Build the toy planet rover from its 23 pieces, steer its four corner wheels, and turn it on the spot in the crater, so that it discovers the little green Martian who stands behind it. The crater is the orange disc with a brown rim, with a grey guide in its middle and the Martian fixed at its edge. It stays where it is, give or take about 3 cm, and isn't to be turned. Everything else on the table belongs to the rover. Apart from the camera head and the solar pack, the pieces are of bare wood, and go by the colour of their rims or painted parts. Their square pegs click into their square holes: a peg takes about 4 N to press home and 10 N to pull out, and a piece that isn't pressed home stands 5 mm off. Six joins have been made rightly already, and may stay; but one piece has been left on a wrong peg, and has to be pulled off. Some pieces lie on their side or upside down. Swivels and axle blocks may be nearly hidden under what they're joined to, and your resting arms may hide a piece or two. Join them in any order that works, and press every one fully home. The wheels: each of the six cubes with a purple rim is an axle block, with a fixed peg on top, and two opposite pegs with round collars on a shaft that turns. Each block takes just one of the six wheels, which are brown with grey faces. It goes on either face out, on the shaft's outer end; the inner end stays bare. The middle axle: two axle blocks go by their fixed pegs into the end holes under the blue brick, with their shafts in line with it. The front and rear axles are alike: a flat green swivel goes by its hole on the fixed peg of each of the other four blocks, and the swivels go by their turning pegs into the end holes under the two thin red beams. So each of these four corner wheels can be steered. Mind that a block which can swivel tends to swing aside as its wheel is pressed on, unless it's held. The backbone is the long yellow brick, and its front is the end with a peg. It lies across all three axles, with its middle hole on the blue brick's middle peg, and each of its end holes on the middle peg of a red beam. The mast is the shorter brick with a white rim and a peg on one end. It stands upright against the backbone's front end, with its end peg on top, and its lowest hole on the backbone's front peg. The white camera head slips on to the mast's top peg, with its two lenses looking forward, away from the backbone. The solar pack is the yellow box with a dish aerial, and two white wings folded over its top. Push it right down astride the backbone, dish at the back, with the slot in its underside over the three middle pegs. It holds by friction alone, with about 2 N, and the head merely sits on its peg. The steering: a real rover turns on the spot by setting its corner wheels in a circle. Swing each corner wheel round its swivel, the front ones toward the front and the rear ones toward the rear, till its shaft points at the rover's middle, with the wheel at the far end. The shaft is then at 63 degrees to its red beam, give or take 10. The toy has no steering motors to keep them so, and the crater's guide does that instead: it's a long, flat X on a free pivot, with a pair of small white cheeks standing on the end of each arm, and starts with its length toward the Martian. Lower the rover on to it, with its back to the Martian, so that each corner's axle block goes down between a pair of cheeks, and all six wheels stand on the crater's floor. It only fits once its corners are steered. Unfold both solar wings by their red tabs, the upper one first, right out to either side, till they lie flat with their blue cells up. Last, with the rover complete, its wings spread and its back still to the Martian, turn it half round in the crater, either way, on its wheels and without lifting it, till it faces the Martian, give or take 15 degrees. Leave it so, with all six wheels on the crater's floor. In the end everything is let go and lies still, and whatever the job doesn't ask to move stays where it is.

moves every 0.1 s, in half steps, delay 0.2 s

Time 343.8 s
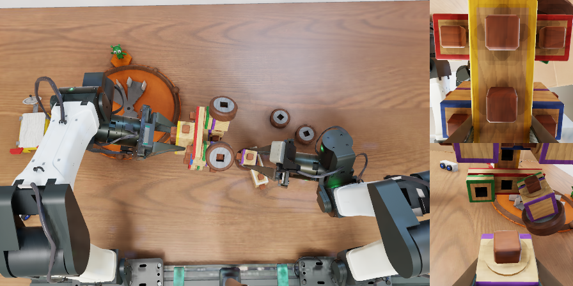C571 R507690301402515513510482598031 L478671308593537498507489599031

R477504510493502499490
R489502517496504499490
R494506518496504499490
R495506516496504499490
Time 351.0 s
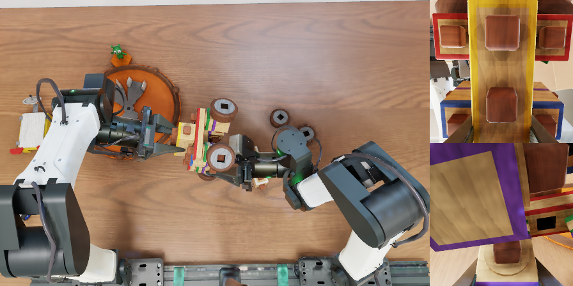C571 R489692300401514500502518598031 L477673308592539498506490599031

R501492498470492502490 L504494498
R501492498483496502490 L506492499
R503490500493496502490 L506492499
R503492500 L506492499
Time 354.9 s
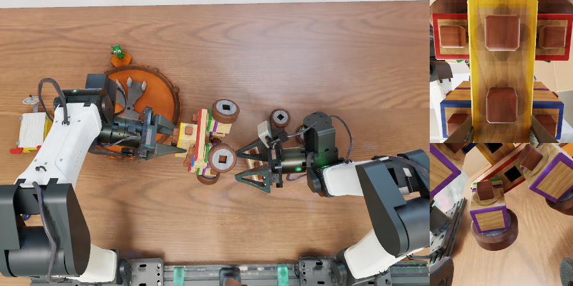C571 R507695302402518496506551586077 L478673307592539497507492599031

R546530661520546424500
R568542666518550407500
R600542641513542393500
R626536618508536384500
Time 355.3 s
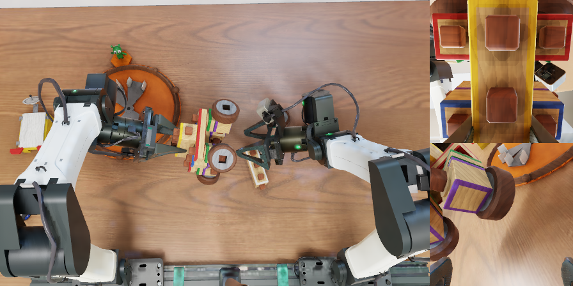C571 R511699320414549510537548580077 L478673307592539497507492599031

R641524583505522384500
R647512566503512387500
R618516548504506411500
R589524540508500435500
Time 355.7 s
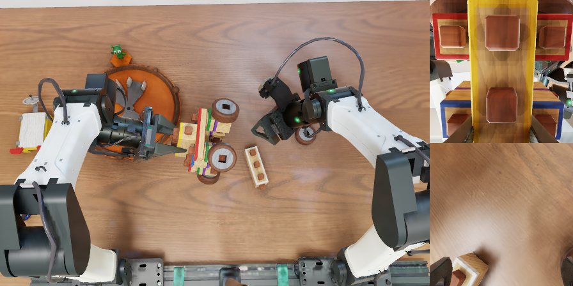C571 R527702331456589513567522571077 L478673307592539497507491599031

R558520523505500461500
R536508513503498477500
R520496511503498487500
R511492509502498494500
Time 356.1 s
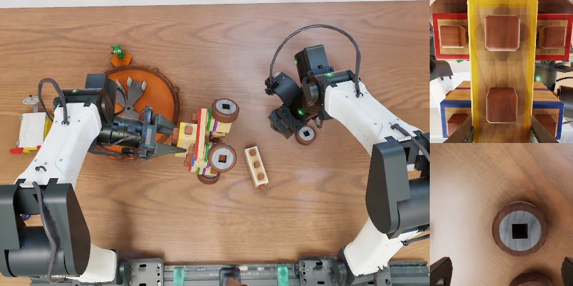C571 R537706335480597515570503571077 L478673307592539497507491599031

R507490508
R504492508
R504494508
R505496504
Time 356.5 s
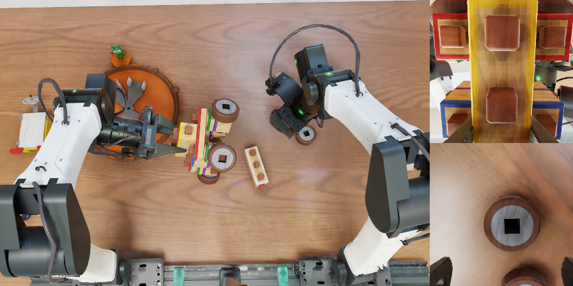C571 R538705335482597516570501571077 L478673307592539497507491599031

hold
hold
hold
hold
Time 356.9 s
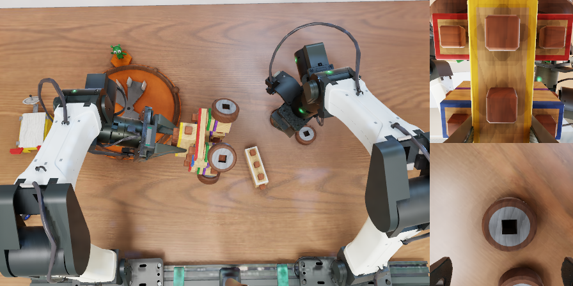C571 R538705336483597516569501572077 L478673307592539497507491599031

R499510504
R497518508503498500500
R494534511
R493546512504496501500
R493556505
R495562493
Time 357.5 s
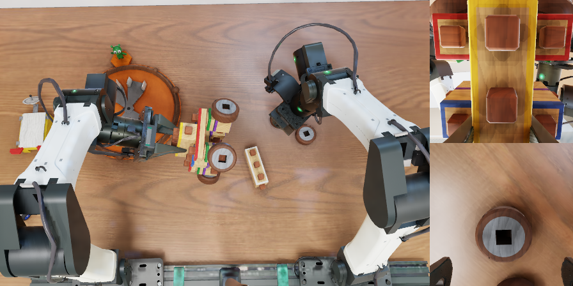C571 R538708339482596519569498572077 L478673307592539497507491599031

R496556486494498498500
R495548483494498498500
R495532483
R495524481
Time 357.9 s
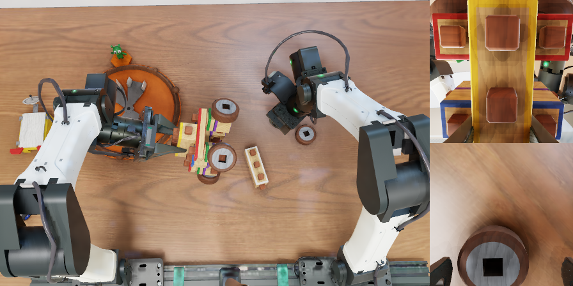C571 R537715341482596520569498573077 L478673307592539497506491599031

R495518481
R495518481
R495518481
R496518482
R497514485
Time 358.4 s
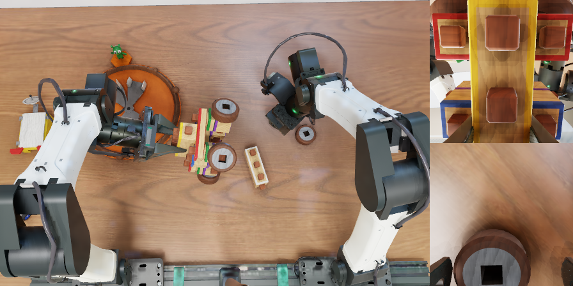C571 R537716341482597519568498573077 L478673307592539497506491599031

R499508492
R500504497
hold
hold
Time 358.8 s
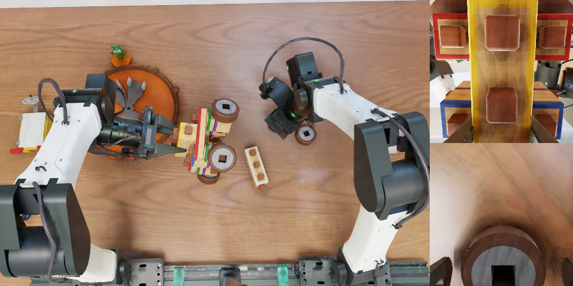C571 R537717339483597518568499573077 L478673307592539497506491599031

hold
R500500500500500500460
R500500500500500500460
R500500500500500500460
R500500500500500500460
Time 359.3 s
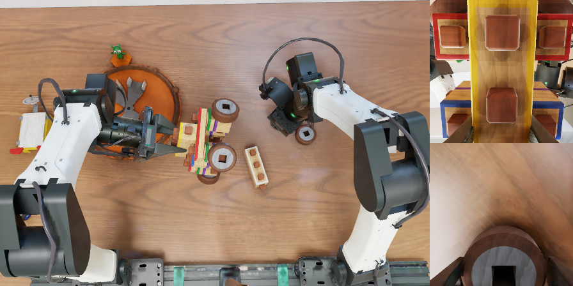C571 R537718339483597518568499573051 L478673307592539497506491599031

R500500500500500500460
R500500500500500500460
hold
hold
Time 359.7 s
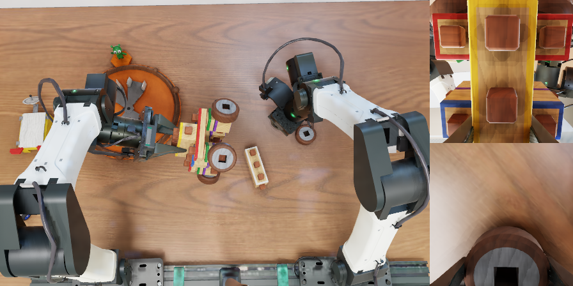C571 R537718339483597518568499573051 L478673307592539497506491599031

R500490500 L502504507516506502490
R500480500 L506506512532512505490
R497454500502498501490 L511512524557522512490
R495428503 L516516531576530517490
R481386508510486513490 L523514536588536521490
R465350518521474525490 L523510539595538525490
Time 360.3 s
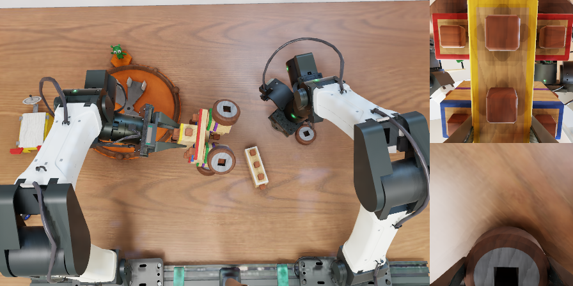C571 R537717335484598512568502573051 L479674312591542501514468594031

R445318515535456540490 L525502545600538525490
R432308502540442552490 L524496550603538525490
R428306481545432556490 L527486552604538526490
R431304471548430558490 L529478556607538526490
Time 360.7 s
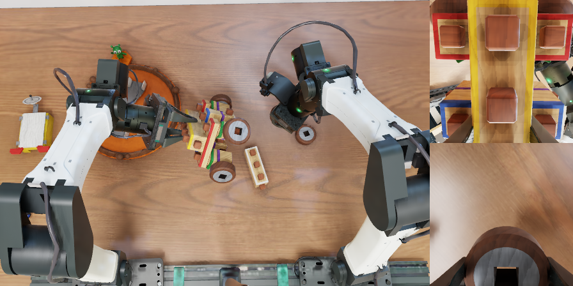C571 R532698335470594515554504584051 L483677319587548507534430563031

R439308462549432557490 L530468559609536527490
R442312457553434555490 L528460561606532528490
R450348463547446547490 L520464552590526525490
R456380468540458539490 L512468546575520521490
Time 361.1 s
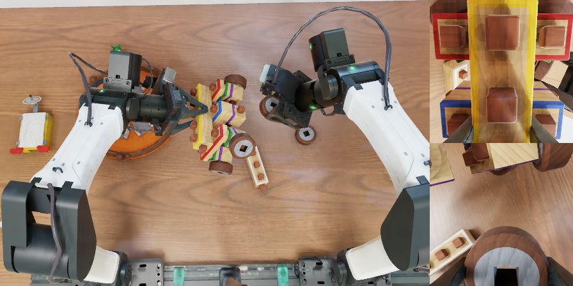C571 R523675329442580517524497597051 L488676327585551516549414515031

R468422482529472528490 L503476535553512517490
R476450491521484519490 L498482529537506511490
R485464493513490513490 L498484522525502510490
R492472488507494511490 L501484518519500508490
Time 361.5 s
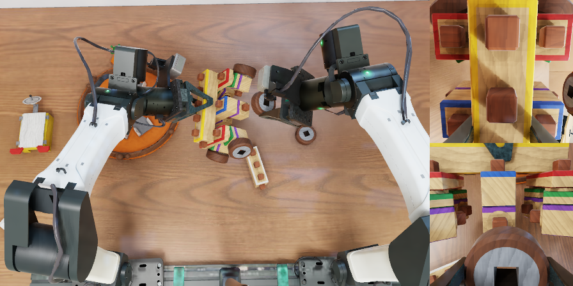C571 R518666327430569518510485598051 L489675331584551521554416489031

R493472489505494509490 L500486516515498507490
R493472489505496509490 L500486516515498507490
R495470491507496508490 L500486516515498507490
R495472491507496508490 L500486516512498507490
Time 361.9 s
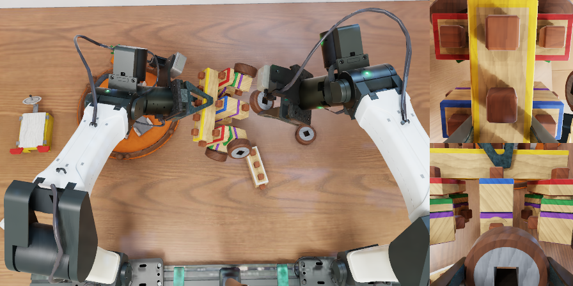C571 R518666327429568517509484598051 L489674332584550522554417486031

R496474492505496507490 L500486513511498506490
R498482493503498505490 L500484510509498505490
R500490497 L502486507509500502490
R501496498 L502486504
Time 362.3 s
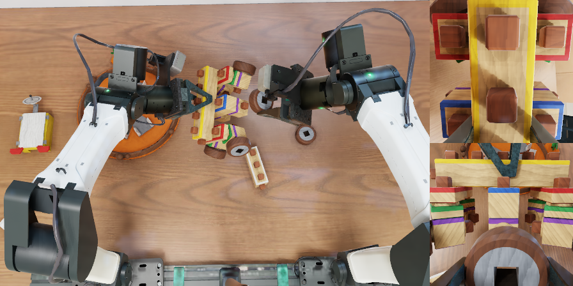C571 R517663326426565518508482598051 L488675333582552524556419484031

L502488501
L502488501
L501490498
L501492498
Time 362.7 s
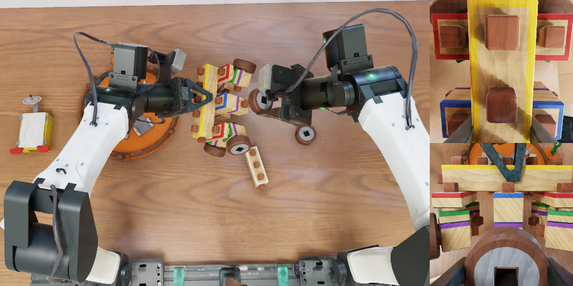C571 R517662326426565518508482598051 L488674334582552525557420483031

L501496498
hold
hold
hold
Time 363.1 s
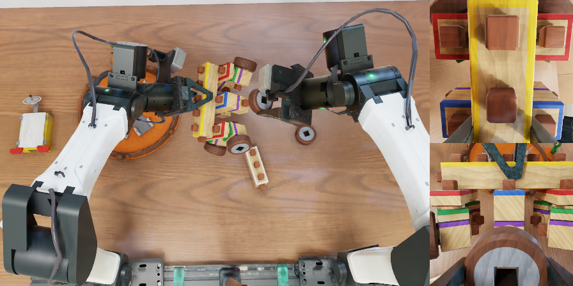C571 R517662326426565518508482598051 L489673334582552526557420481031

R496506505497500500490
R493512509494498501490
R487520513494498501490
R484526518493498502490
R481528518493498502490
R479530511493498502490
R482524506494498501490
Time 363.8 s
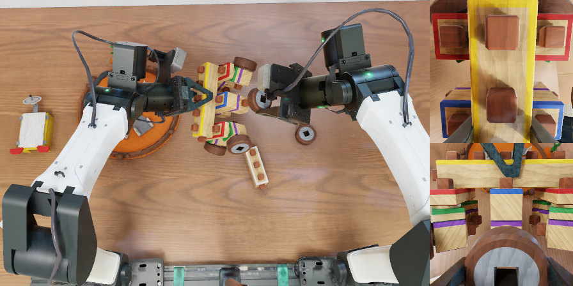C571 R516664328426565517507482598051 L489673334582552526557420481031

R486522502492500501490
R490520503490500500490
R492520501490500500490
R493520502493500499490
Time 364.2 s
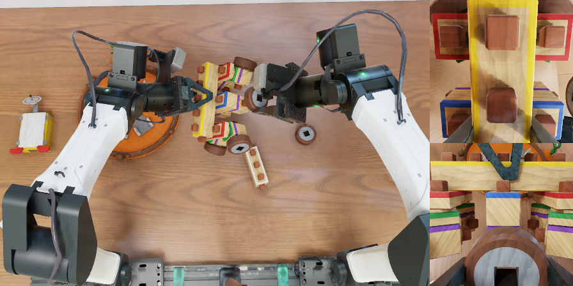C571 R515665328425564517507481598051 L489673334582552526557420481031

R493518502493500499490
R493516502493500499490
R496510502
R497502500
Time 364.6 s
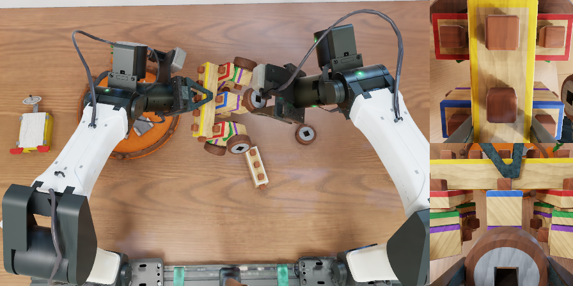C571 R514667328425565515507484599051 L489673334582552526557420481031

hold
hold
hold
hold
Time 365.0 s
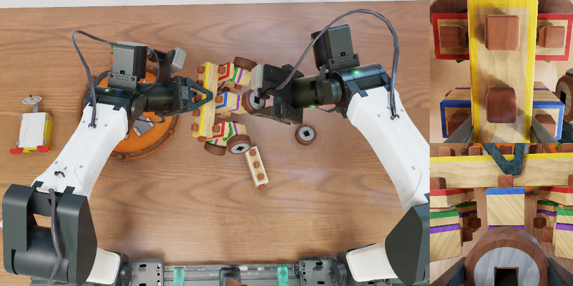C571 R514667328425565515507486599051 L489673334582551526556420481031

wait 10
R499498502
R496500502
R493500502
R493502502
R498504503
R500504503
R502504501
R502504501
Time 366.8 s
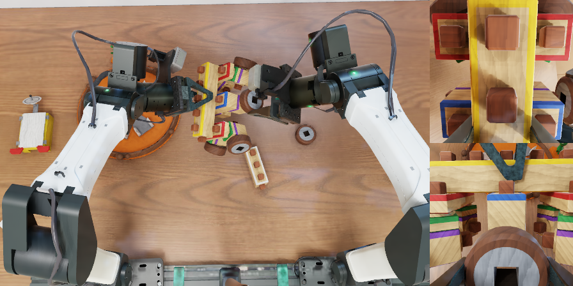C571 R513667329425564515507485599051 L489673334582551526556420481031

R502504501
R502504501
R502506501
R502506501
R503506500
R503506500
R503506500
R503506500
R503506500
R501506498
R503506500
R503504500
R502502501
hold
R500506500
R499508502
R499508502
R499504502
hold
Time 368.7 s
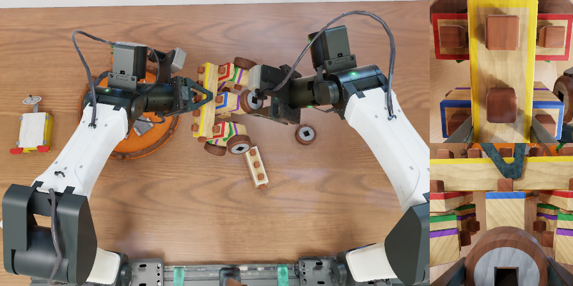C571 R513668329425565515507485599051 L489673334582551526556420481031

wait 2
R497502500
R497504500
R496506499
R496506499
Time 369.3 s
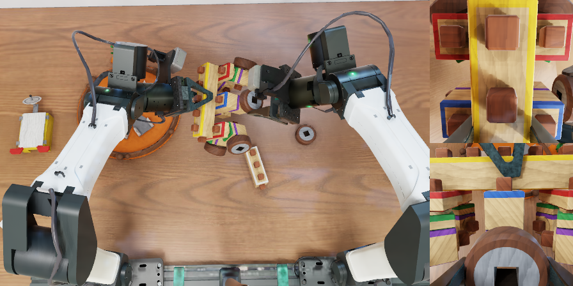C571 R513668329425565515507485599051 L489673334582551526556420481031

R494504498
R494504498
R494504498
R494502498
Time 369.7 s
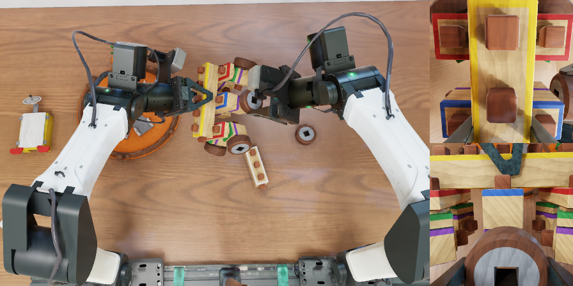C571 R513669329425565515507485599051 L489673334582552526557420481031

R494502498
R494502498
R494502498
R494502498
R495502496
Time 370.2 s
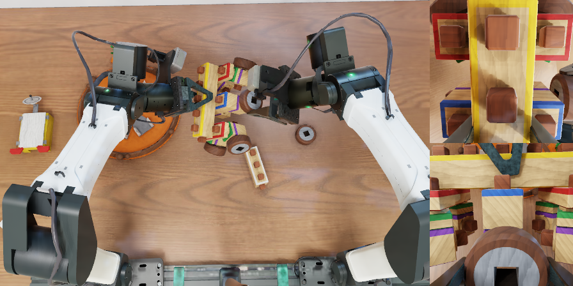C571 R512669329425565516507485599051 L488673334582552526557420482031

hold
hold
hold
R502496501
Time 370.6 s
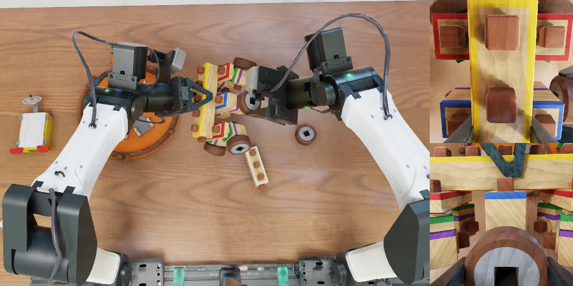C571 R512670329426565515507485599051 L489673333582551526556420481031

R503496502
R503496502
R502496501
R502496501
R502496501
R502496501
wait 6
R500500500 L502496501
L504492498500502497490
R500504500 L507486495501504496490
R498508499498500499490 L511482493501506493490
R500512497 L515476491502508491490
R500516497 L517470488502510488490
R501520498497500498490 L520466485503512487490
R501522498495502496490 L524460483502512484490
R502524497494502495490 L526456480504516482490
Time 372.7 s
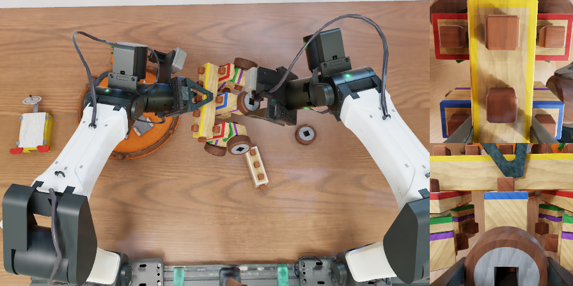C571 R511670329425565515507485599051 L489673333582551525556419481031

R502528497494502495490 L530450478505518481490
R501532496493500492490 L531446476505518478490
R501534496493500492490 L535440475506520477490
R501536496493500492490 L538436471507522475490
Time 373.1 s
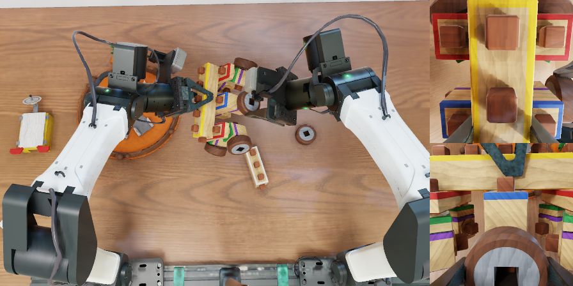C571 R511670329425565515507486599051 L489673333582551525556419481031

R501540496492500491490 L539434470505524474490
R499544494492500491490 L539430467505524474490
R499546494490500490490 L541424464507526472490
R499550494490500490490 L544420461506528469490
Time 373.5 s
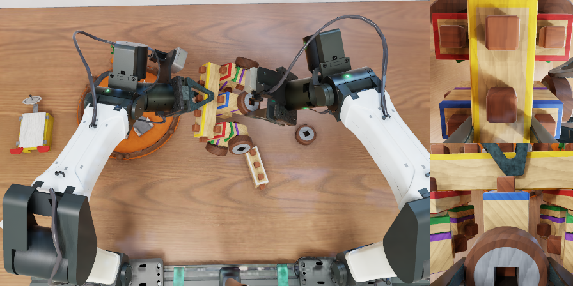C571 R511670329425565515507486599051 L489672333583550525555419481031

R499554494490502490490 L546414458508530468490
R501558493489502488490 L549408454507532465490
R499560492487500487490 L551404451509536463490
R500562490487500487490 L555398447508538461490
R499564492486500486490 L558392443509540459490
R499568489486500486490 L559386442511542457490
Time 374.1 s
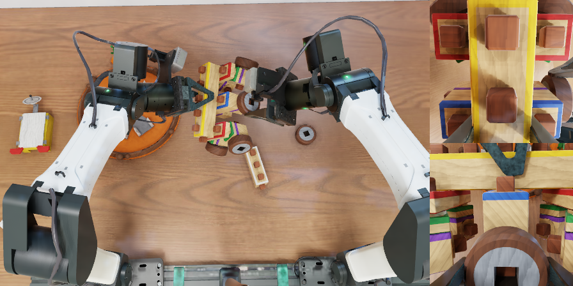C571 R511671329425565515507485599051 L489672334583550525555419481031

R499572489485500483490 L561382439510544455490
R499574489485500483490 L564378436512544453490
R497574488484500485490 L565374434510546452490
R497574488484500485490 L565374434510546452490
R497574488484500485490 L563374433510546452490
R497574488484500485490 L563374433510546452490
R498574486484500485490 L565374434512546453490
R498574486484500485490 L565374434512546453490
R498574486484500485490 L565374434512546453490
R498574486484500485490 L565374434510546452490
R498574486484500485490 L565374434511546450490
R498568486484500485490 L560384438510542455490
R500562487486500486490 L553396443508540461490
R499554489487500487490 L547412450507534465490
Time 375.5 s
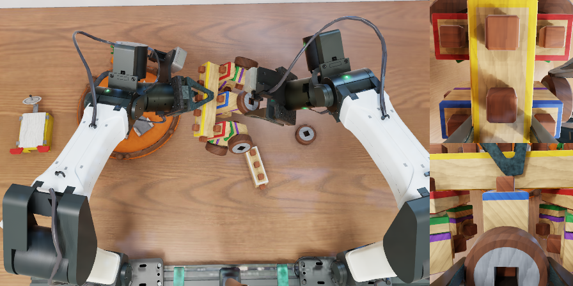C571 R511671329425564516507485599051 L489672334582550526555419481031

R500544490490500490490 L539426460507528472490
R501532493493500492490 L530440468506522477490
R501524496495500493490 L524456476504518482490
R502514497497500495490 L515470484503512487490
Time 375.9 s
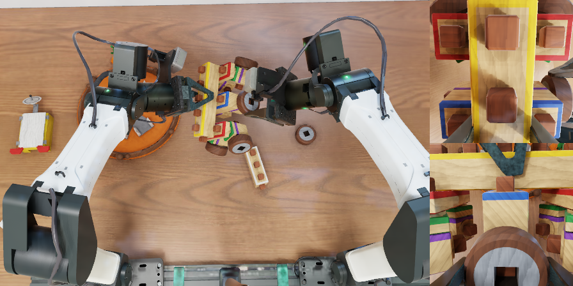C571 R511671329425564515507485599051 L489672334583551525555419482031

R504504498500500497490 L509486492502506494490
R503500500 L502496497500504497490
R504494501501500498490 L498506503499500502490
R504496501 L499506502
R502494501 L499504502
R502494501
R502494501 L499504502
R502494501 L498502503
R500494500 L498502503
R502494501 L499502502
R500494503
R500494503
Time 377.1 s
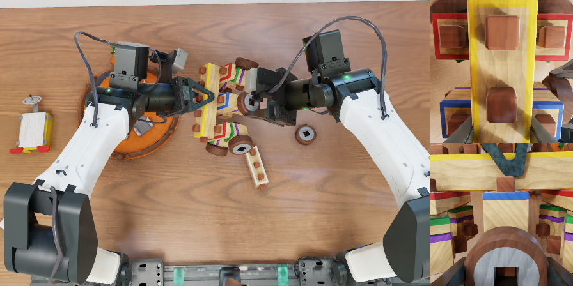C571 R511671329426565515507486599051 L489673333583551525555419482031

R499494502
R499494502
R500494503
R500494503
R500494503
R499494502
R499496502
R499496502
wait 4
R500500500 L500500500
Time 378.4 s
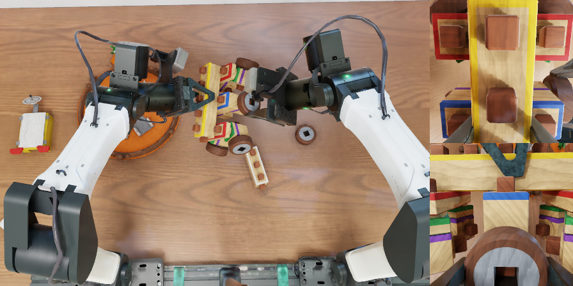C571 R512671329426565515507485599051 L490673333583551525555419481031

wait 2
R500500500500500500520
R500500500500500500520
R500500500500500500517
R501504498 L502496501
R501504496 L503494500
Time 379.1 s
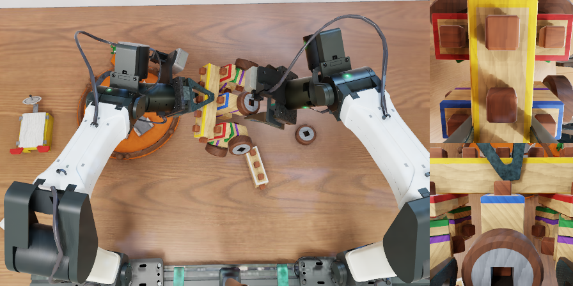C571 R511670329426565516507484599070 L489674334582552525557419483031

R501504496 L503494500
R501504496 L503494500
R500504497 L503494500
R500504497 L503494500
R502504497 L503494500
R501504498 L501494498
R500504497 L501496498
R511496496 L501496498
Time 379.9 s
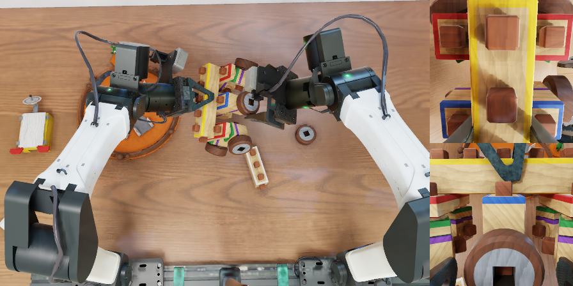C571 R511670329426565516507484599070 L489674334582552525556419482031

R522486495 L501496498
R542470492498500499508
R560452499503502500508
R569468509500508490500
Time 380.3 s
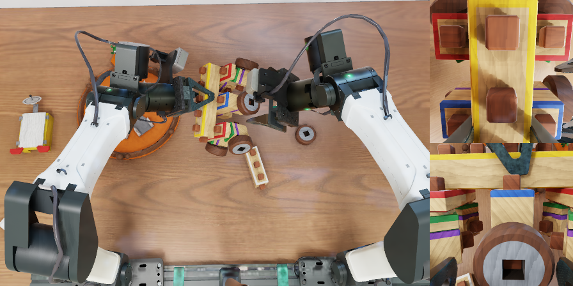C571 R514670327427567512507490599074 L489673334582551525556419482031

R573496514495512478500
R579558519481522457500
R589610527470534438500
R605648525461542421500
